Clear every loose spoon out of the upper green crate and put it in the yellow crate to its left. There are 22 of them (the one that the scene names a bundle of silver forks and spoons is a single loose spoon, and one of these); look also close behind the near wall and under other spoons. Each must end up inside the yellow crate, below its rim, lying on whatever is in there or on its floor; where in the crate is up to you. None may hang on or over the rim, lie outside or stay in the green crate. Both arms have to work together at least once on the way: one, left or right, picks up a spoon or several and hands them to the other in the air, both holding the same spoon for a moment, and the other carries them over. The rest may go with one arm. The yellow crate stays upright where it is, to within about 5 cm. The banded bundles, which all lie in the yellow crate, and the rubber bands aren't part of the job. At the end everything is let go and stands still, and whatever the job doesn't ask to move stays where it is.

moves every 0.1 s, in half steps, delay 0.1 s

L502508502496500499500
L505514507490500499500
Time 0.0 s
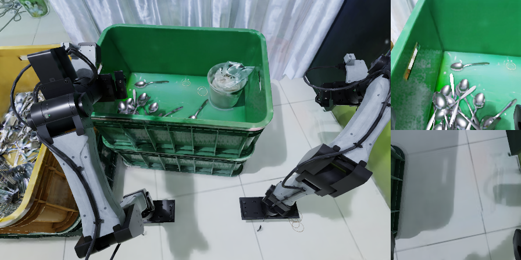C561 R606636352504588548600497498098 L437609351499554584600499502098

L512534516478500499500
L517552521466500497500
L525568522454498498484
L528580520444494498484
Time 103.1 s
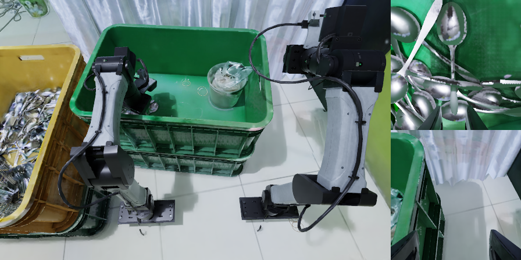C561 R568606366507561579600499493059 L448659356502599516590505457021

L492506511503498505500
L492500511503498505500
L493500509503498505500
L493500509503500505500
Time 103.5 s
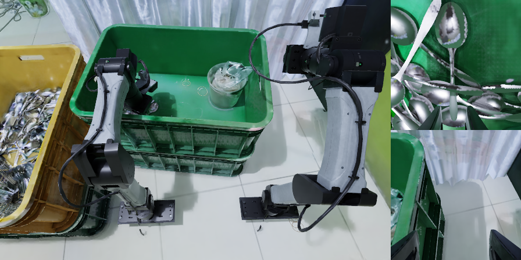C561 R568606366507561579600499493059 L448660357502599515590505457021

L493498507505500505500
L493498507503500505500
L494498503
L496498501
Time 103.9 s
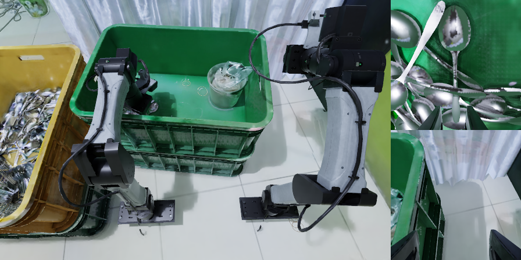C561 R568606366507561579600499493059 L448660358501599516590506457021

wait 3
L497492504502506500500
L495486507504510503500
L489476519506524503500
L484470528507536505500
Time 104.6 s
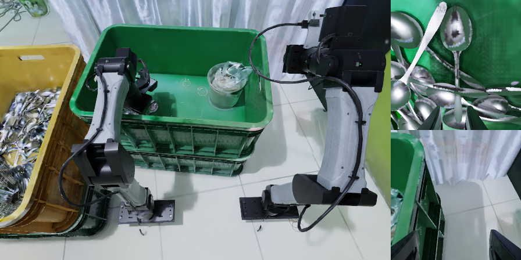C561 R568606366507561579600499493059 L447659359501598518589508455021

L477476539507550507500
L471488538503558508500
L473502535499562508500
L480510532499562508500
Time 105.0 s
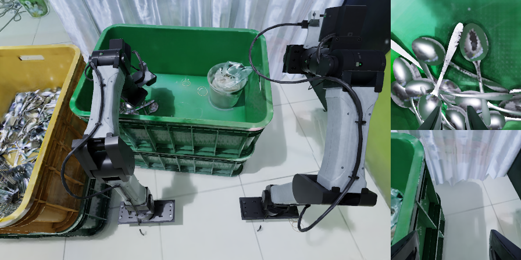C561 R568606366507561579600499493059 L443656366500597522577514438021

L487516522497556504500
L491518519498548502500
L496514518500536500500
L498512514500528498500
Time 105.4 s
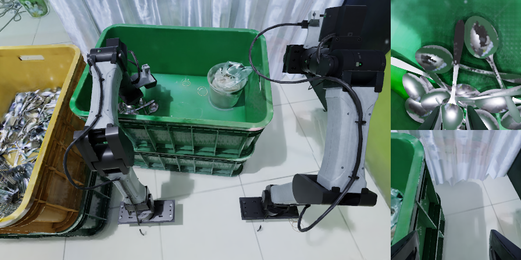C561 R568606366507561579600499493059 L440659369501598519559515420021

L501504510503518496500
L501502506503510496500
L501502504501506496500
L502502502501504494500
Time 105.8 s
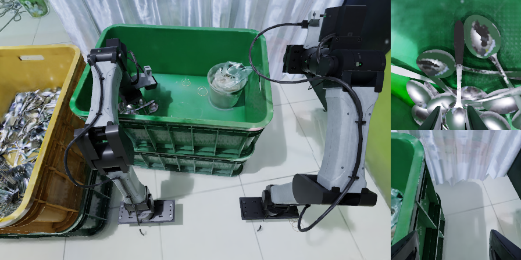C561 R568606366507561579600499493059 L440660370501598519552516416021

L502502502501504494500
hold
hold
L504502501
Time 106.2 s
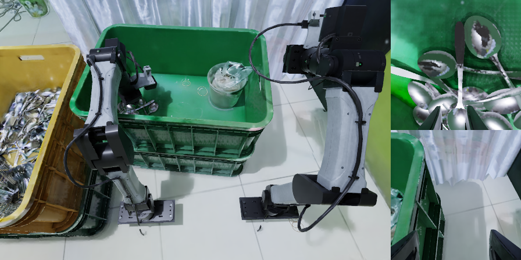C561 R568606366507561579600499493059 L440660371503598520551516415021

L504502501
hold
hold
hold
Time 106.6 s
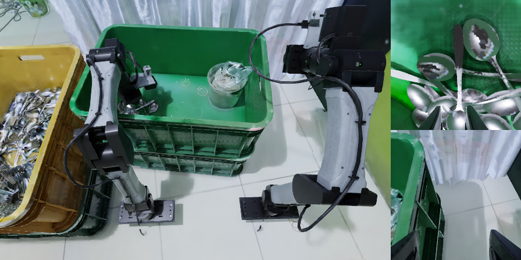C561 R568606366507561579600499493059 L440660371504598520550515415021

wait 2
L511508508500498500507
L524514515500498500507
L536520521
L543524524
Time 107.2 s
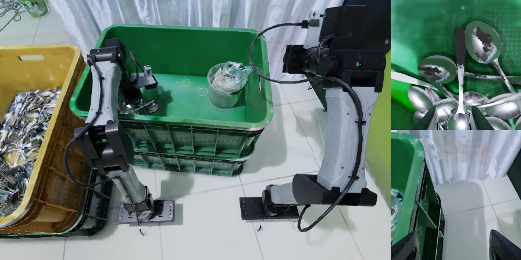C561 R568606366507561579600499493059 L441661372505598520551515415028

L532532516494498499500
L517536510490496499500
L505544505488496500500
L504546503486496500500
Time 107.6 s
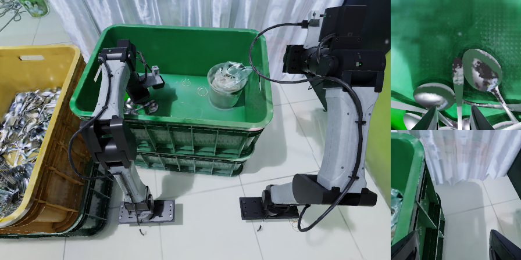C561 R568606366507561579600499493059 L446666375506598518549512414028

L504540499488496500500
L504534499488496500500
L504528499490498501500
L504526499490498501500
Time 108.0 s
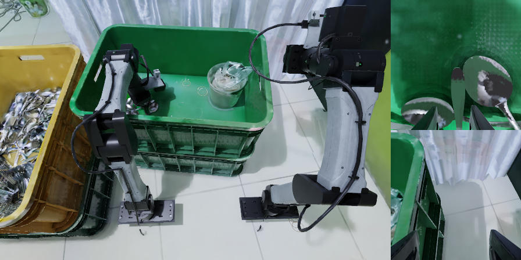C561 R568606366507561579600499493059 L446672376506599512550507414028

L505522497492498501500
L505516497494498501500
L505510497
L505510495
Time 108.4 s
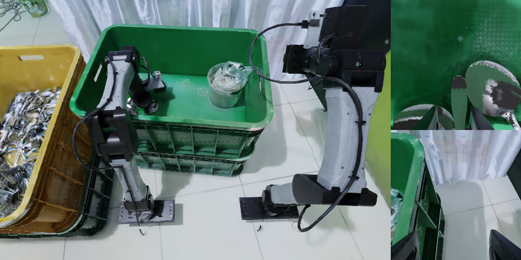C561 R568606366507561579600499493059 L446674376506599509550505414028

L505510495496498501472
L505510495496498501472
L506510489492498501490
L504508486494498501493
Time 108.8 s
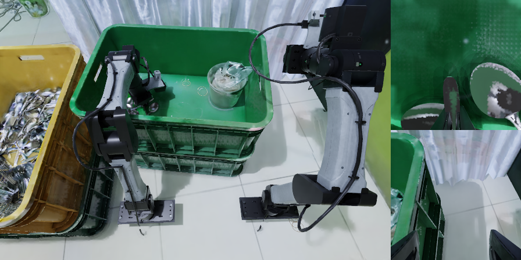C561 R568606366507561579600499493059 L446674377506599511550506414008

L504498486496498501493
L504490486498498502493
L504472486504498503493
L504454484510498501493
L504422486520498503493
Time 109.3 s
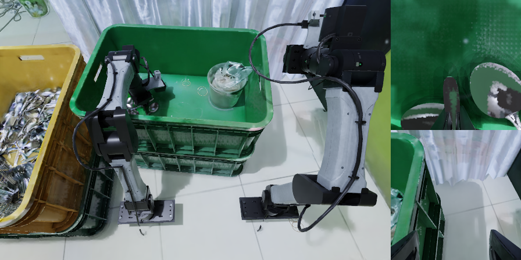C561 R568606366507561579600499493059 L446674377506599511550507414008

L504394486530498502493
L504376488536498503493
L505370491540498503493
L505388493534498503493
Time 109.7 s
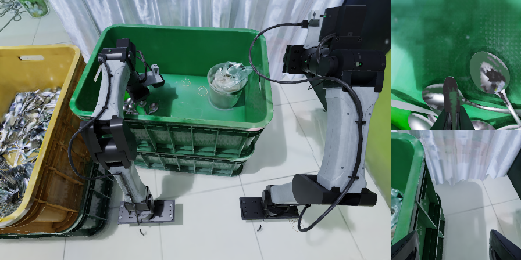C561 R568606366507561579600499493059 L446662377505597524550518415008

L505408491528498502493
L503436492518498500493
L503454490512498502493
L505464493510498501493
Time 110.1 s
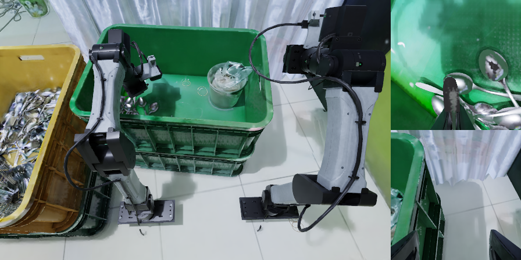C561 R568606366507561579600499493059 L446651376505594535550528418008

L505468491508498501493
L503470490508498501493
L503470492508498501493
L503470492508498501493
L503470492508498501493
L503472492508498501493
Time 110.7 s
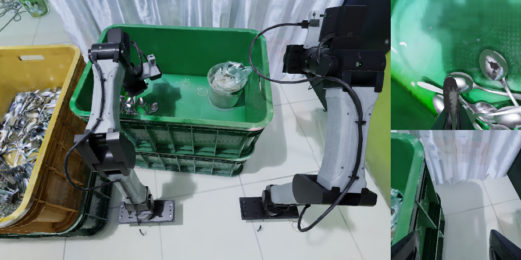C561 R568606366507561579600499493059 L446650376505593536550529418008

L501480494506498501493
L500492498
hold
L500506502
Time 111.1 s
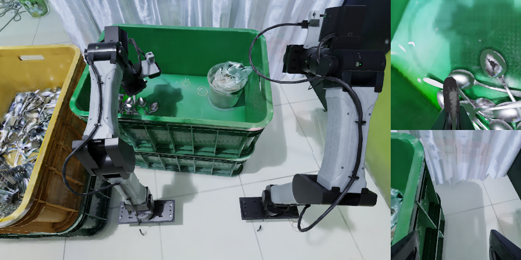C561 R568606366507561579600499493059 L446647375504592539551532420008

L500506502
L500506502
L500506502
L500506502
L500506502
L500506502
L500506502
L500506502
L500506502
L500506502
L500506502
L500504502
L500504502
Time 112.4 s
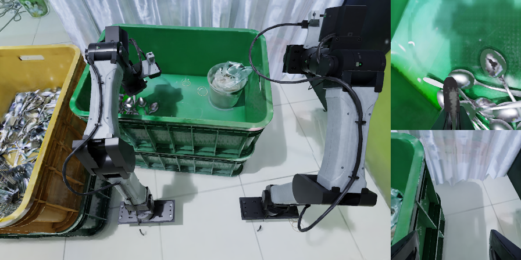C561 R568606366507561579600499493059 L446647375504592539551532420008

hold
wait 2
L498486498504496503493
L497472495506494503493
L494436487515486508493
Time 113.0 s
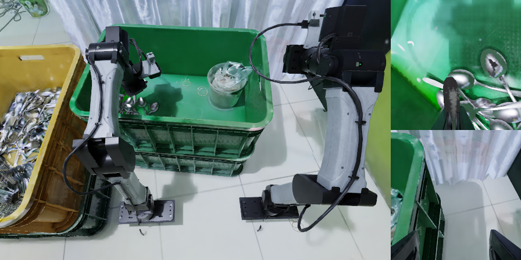C561 R568606366507561579600499493059 L446647375503592538551531420008

L491402481523480511493
L477364463532472514493
L463340445538466517493
L435336429540460518493
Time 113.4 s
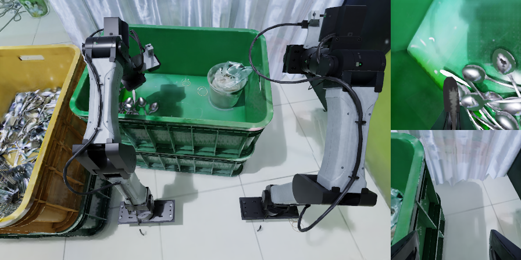C561 R568606366507561579600499493059 L445635375495588548556542428008

L414346420538458517493
L381386423528456516493
L352416431520456513493
L338452442513458510493
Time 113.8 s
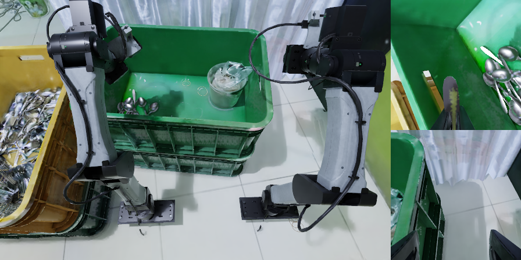C561 R568606366507561579600499493059 L428611365475574562566560454008

L341468452509466507493
L349494469504472503493
L353506486505476497493
L359530501505478491493
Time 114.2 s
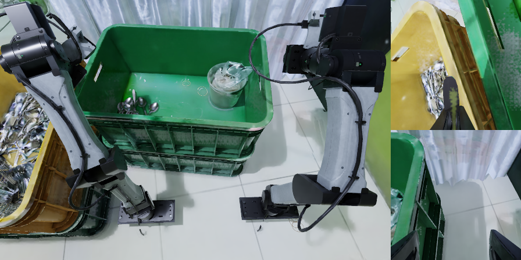C561 R568606366507561579600499493059 L403610358461573556573562470008

L361542511506478487493
L373560517506478483493
L380574522505478480493
L401596527503474476493
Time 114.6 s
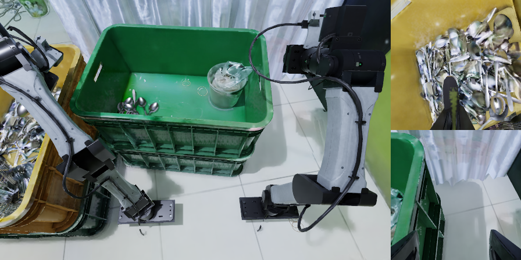C561 R568606366507561579600499493059 L380621357459579546583553482008

L419612529502470472493
L451628532498466469493
L471634532496464469493
L490624527496464473493
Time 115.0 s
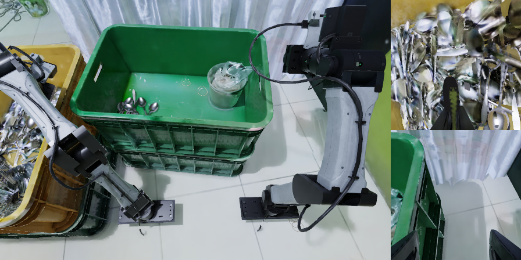C561 R568606366507561579600499493059 L369646360469589534594535493008

L497612526497466479493
L499588522498470486493
L496574518497474490493
L490550513499480494493
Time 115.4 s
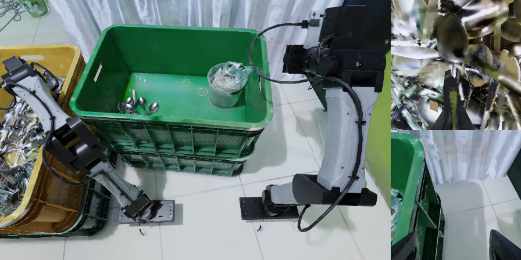C561 R568606366507561579600499493059 L371663362476594525597524504008

L491538507499484496493
L493520505500490498493
L495508503502494500493
L495502503
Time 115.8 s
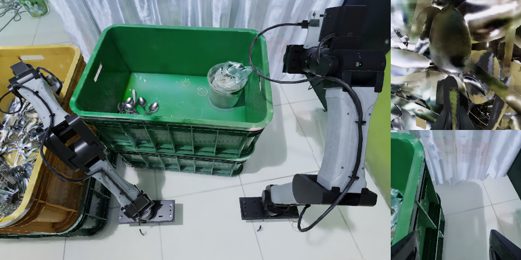C561 R568606366507561579600499493059 L370669363477595523597521511008

hold
hold
hold
hold
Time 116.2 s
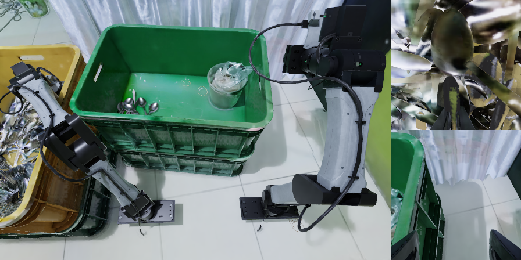C561 R568606366507561579600499493059 L370669363477595523597521512008

hold
L500500500500500500515
L500500498500500500515
L500500500500500500512
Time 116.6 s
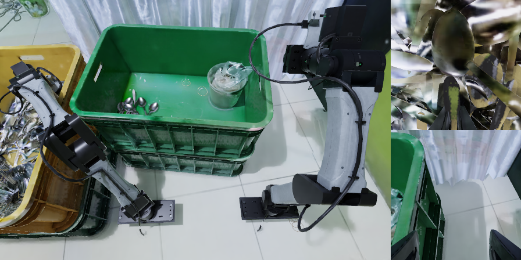C561 R568606366507561579600499493059 L370669363477595523597521512021

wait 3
L500484500502502502500
L500468500503506505500
L498430500511514512500
L498392500516520516500
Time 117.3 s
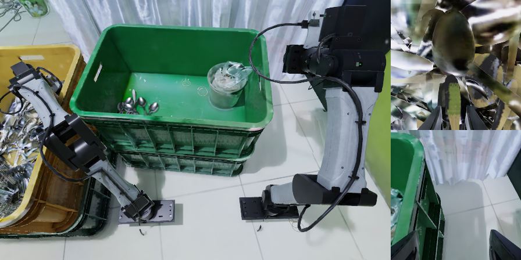C561 R568606366507561579600499493059 L369668363477594523597521511021

L497348492523530525500
L498316482526538530500
L516302468528544534500
L535304462525548536500
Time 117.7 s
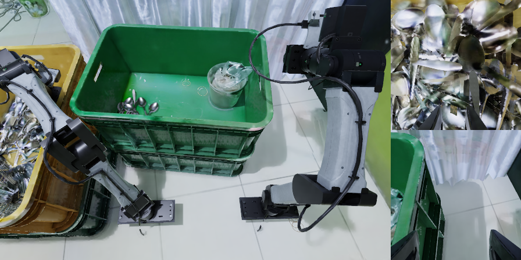C561 R568606366507561579600499493059 L367650365469588536595532502021

L580328464518552535500
L609346470514556532500
L639376474508558529500
L660392481504560527500
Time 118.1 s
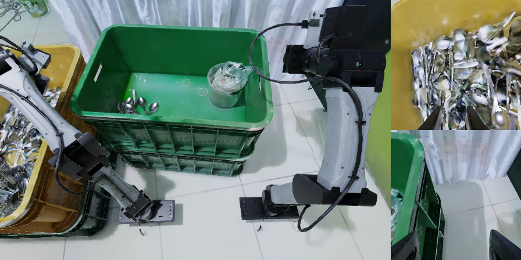C561 R568606366507561579600499493059 L374624360463577552586550487021

L676424485499560522500
L678448486496560518500
L676484485488560513500
L670510485482560512500
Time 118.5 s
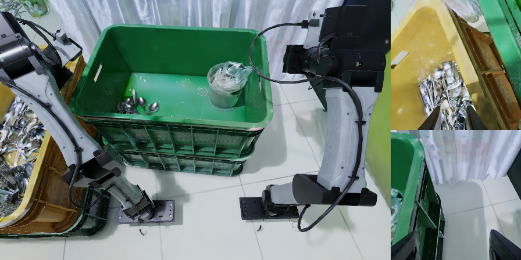C561 R568606366507561579600499493059 L402611361473573563572559463021

L657540489474560511500
L646554492472558510500
L632564492470558510500
L622570490468558510500
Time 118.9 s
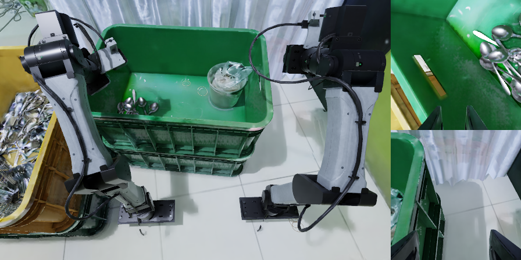C561 R568606366507561579600499493059 L429618362492581559552554434021

L613572487469558508500
L611574483469558508500
L606582476469560508500
L605588470467560506500
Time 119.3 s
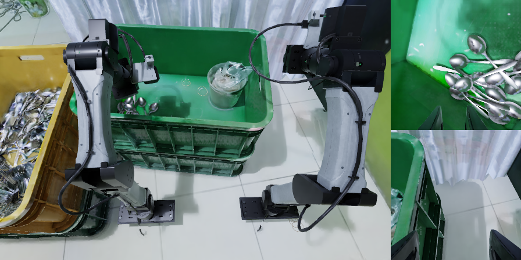C561 R568606366507561579600499493059 L450631361505590544526541413021

L594590460465560505500
L591588454467562502500
L577582450470558500500
L567576451472554498500
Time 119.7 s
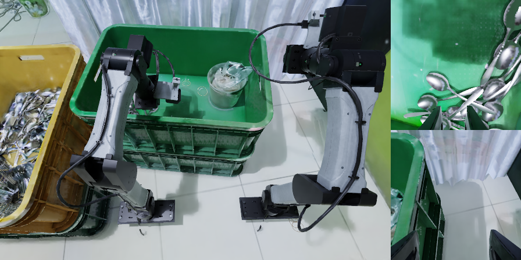C561 R568606366507561579600499493059 L465647355511597522496523403021

L548560458478546497500
L535552462482542496500
L522538471487532494500
L517526476491526495500
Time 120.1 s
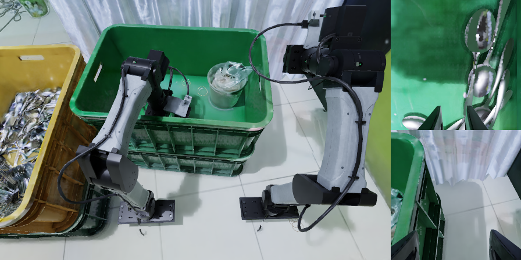C561 R568606366507561579600499493059 L471658349513599508475511404021

L514510484495518493500
L512502485497514494500
L510498487497510494500
L508496487497508494500
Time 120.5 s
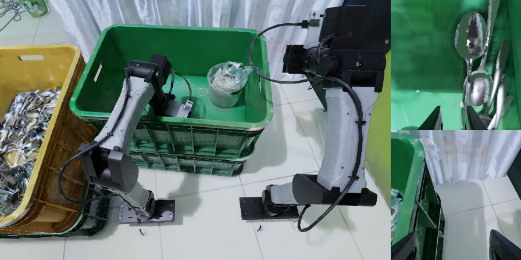C561 R568606366507561579600499493059 L472661349513599505469509405021

L508496485495506493500
L508496485495506493500
L506496487497504495500
L502496486
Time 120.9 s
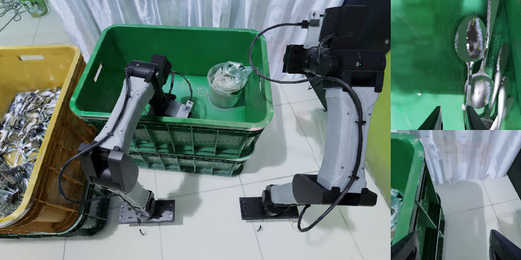C561 R568606366507561579600499493059 L473661348515599505467510406021

L500498488
L499498490
L499496494
L499496496
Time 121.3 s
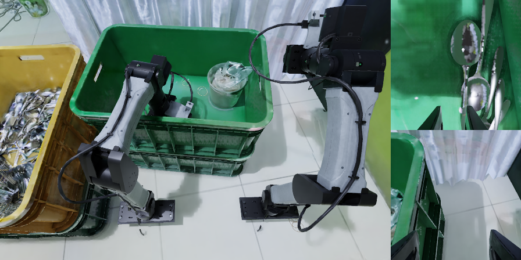C561 R568606366507561579600499493059 L473661347516599503466508406021

hold
hold
hold
hold
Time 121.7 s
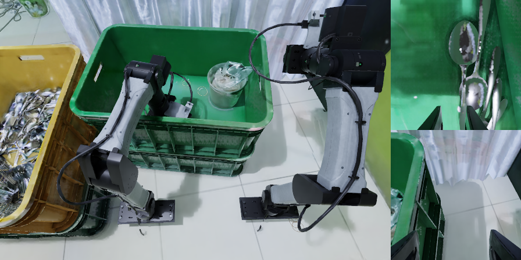C561 R568606366507561579600499493059 L473660347516599503466509406021

hold
L503518496492500503500
L507536493485502504500
L507556491477502507500
L507568491471500508500
L505566497473498508500
L504556499477498507500
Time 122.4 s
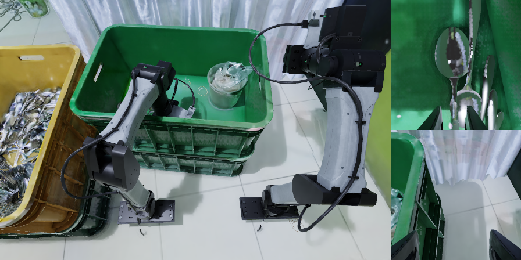C561 R568606366507561579600499493059 L474667344513599492464498407021

L504542501481498506500
L504536503485496506500
L502530502487496504500
L502526502489496505500
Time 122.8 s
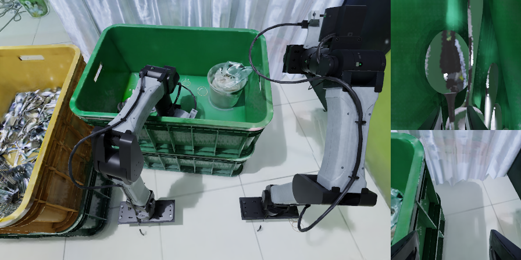C561 R568606366507561579600499493059 L475673344511598484464489407021

L499520504492498503500
L499518504494498503500
L500514502494498501479
L499514504494498501479
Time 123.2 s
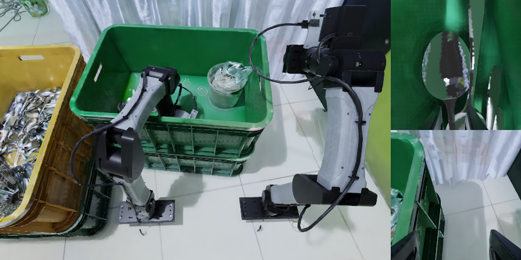C561 R568606366507561579600499493059 L475674343510598482464486408014

L501514508498498502493
L499512506
L499504506502498500500
L499494508506498499500
